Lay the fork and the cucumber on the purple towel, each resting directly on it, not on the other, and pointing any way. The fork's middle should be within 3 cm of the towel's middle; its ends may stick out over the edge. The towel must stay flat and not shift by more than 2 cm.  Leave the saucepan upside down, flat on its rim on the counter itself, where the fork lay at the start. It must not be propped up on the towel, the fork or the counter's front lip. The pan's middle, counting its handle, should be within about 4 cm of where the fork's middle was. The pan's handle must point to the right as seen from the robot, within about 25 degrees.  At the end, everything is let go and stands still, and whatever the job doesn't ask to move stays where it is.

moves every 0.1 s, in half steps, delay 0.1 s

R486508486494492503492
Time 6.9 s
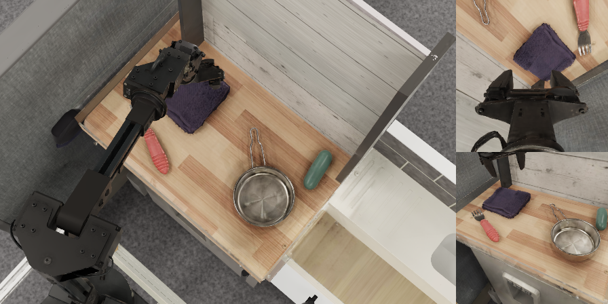C575 R487735338509597522401510496052

R478508474492482500492
R449526443479464504495
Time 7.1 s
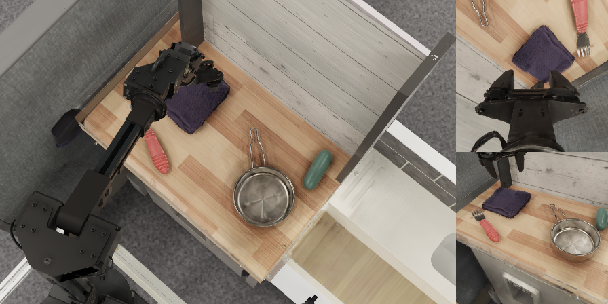C575 R486736337508598520401509494047

R428538425473450507500
R428546427475456505500
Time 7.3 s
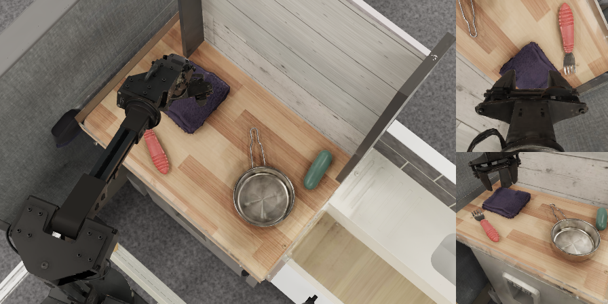C575 R480741330503599511402505480044

R438550440480464503500
R463538466490476499500
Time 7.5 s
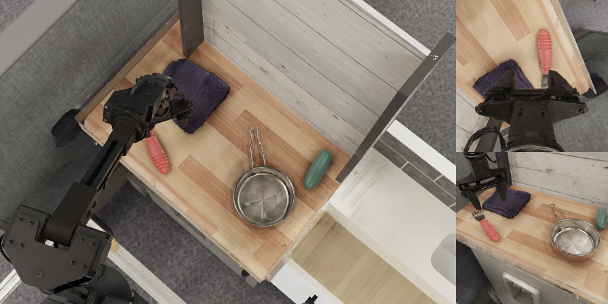C575 R473746322498600500406499467044

R483526486500486497500
R496508501504492499500
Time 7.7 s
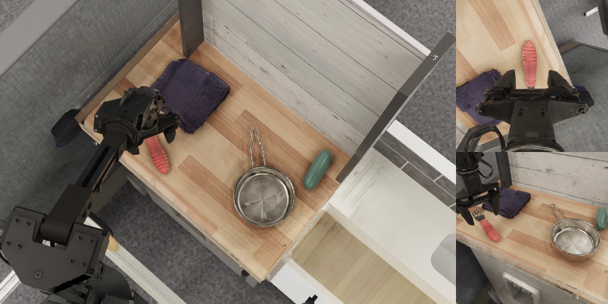C575 R469750318497600496408496462044

R501500501
R506496506504496496500
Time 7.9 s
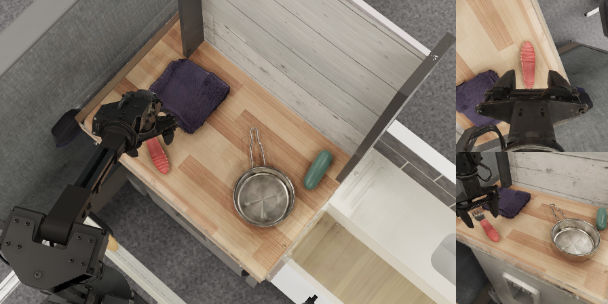C575 R469751318498600496408496461044

R506496506504496496500
R504496504
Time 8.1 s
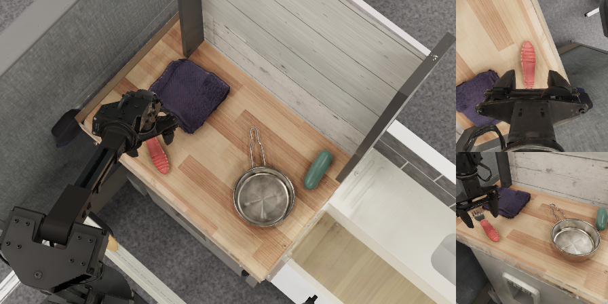C575 R468751318498600497408496460044

R503494506
R503496506
R506496506
R506494506
R506494506
R506494506
R506494506
R506496506
R504496504
R503498503
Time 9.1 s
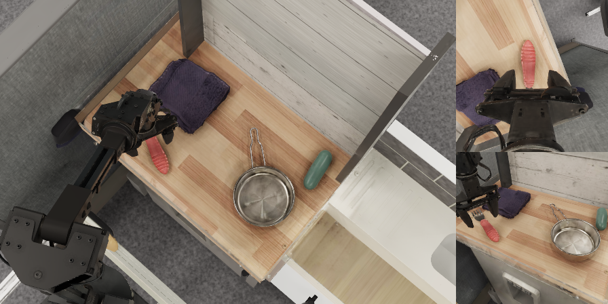C575 R468751318498600497408497460044

R503498503
R503498503
R503498503
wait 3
R503506503
R504514501
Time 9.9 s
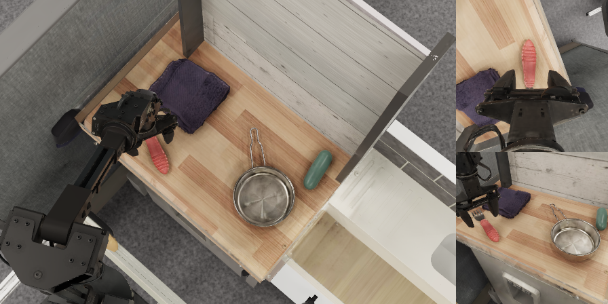C575 R469751319498600498409498460044

R504528501500502500500
R504542499
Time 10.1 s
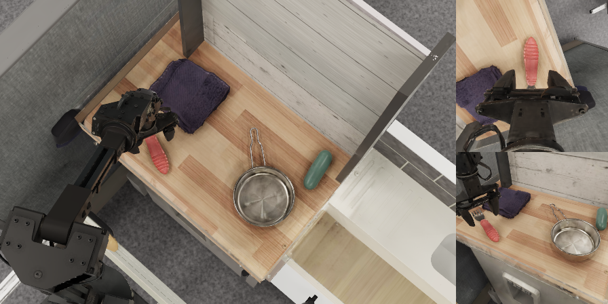C575 R469752320499600500409499459044

R501544496
R500538494496504501500
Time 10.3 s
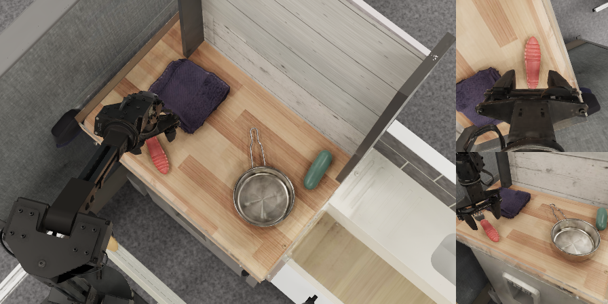C575 R469757320499600500409500459044

R500526494
R500518494
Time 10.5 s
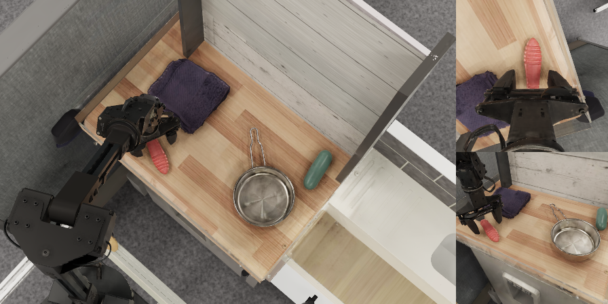C575 R469758320499600500409499459044

R500510497497502503465
R500506497499502501465
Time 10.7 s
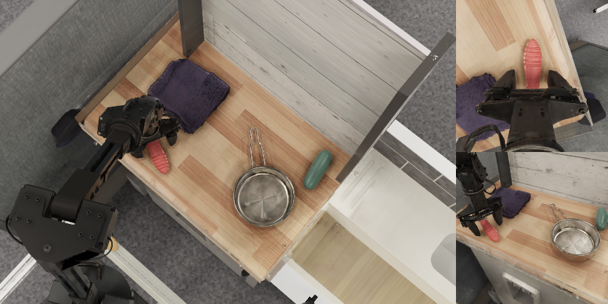C575 R469760320499600500409499459031

R501504496497502500479
R501504496499502501489
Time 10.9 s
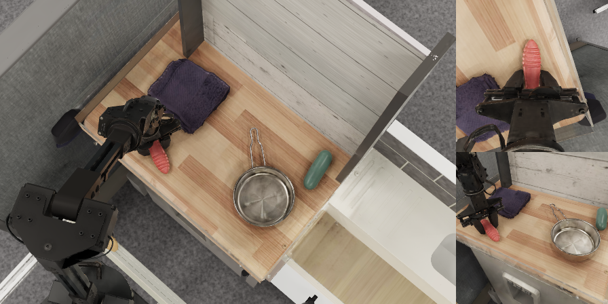C575 R469760320499600500409499459021

R499504496499502501489
R500504497497502500489
R501492496
R501478496
R500454497
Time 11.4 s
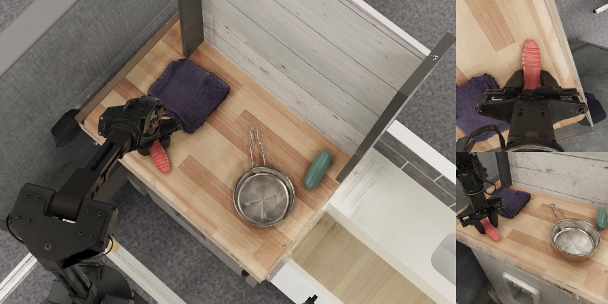C575 R469760319499600498409498459021

R500434500
R504438507
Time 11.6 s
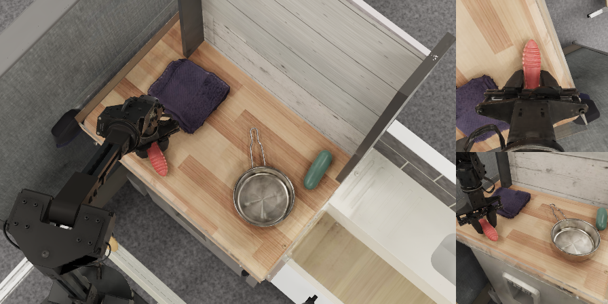C575 R469754319498600496409497459021

R504454504
R501476501
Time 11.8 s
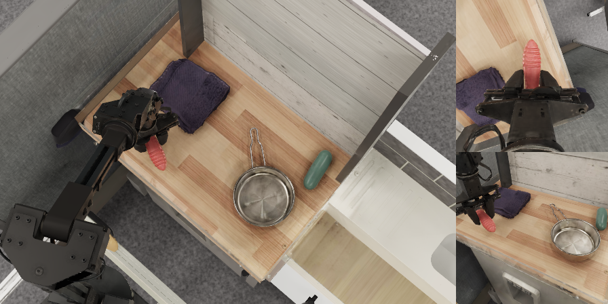C575 R469751319498600497409497459021

R501488501
R503494500
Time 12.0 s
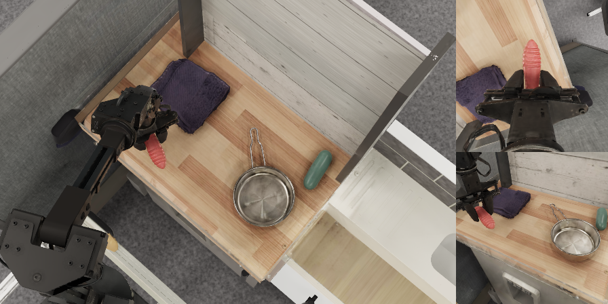C575 R469749319499600498409498459021

R503494500
R503494500
R503494500
R503494500
